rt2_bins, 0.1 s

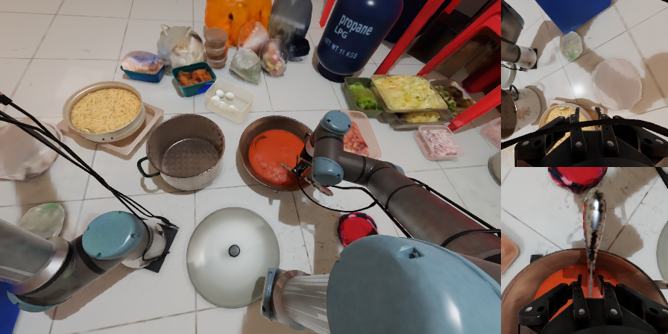R 418 -151 80, 1 0 -100, -85 53 -1, 37. L 236 807 252, -1 -29 -96, -1 96 -29, 36. Camera 2 14 773, 47 3 -88, 29 -95 12

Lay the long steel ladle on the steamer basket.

0 128 128 128 128 128 128 255 128 128 128 128 128 128 151
